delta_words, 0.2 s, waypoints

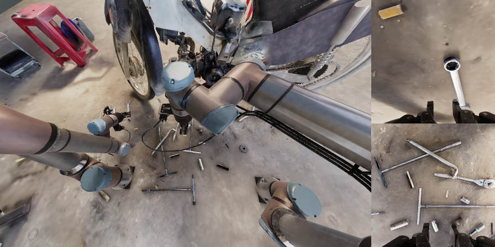R -27 477 200, 1 100 0, 9 0 100, 32. L -518 708 428, -1 71 71, -100 0 -2, 30. Camera 782, -5 91 41, 100 6 0

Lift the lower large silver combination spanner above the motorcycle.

R right 0 tipaway 0 close 1 L right 40 up 30 near 30 cw 17 open 9
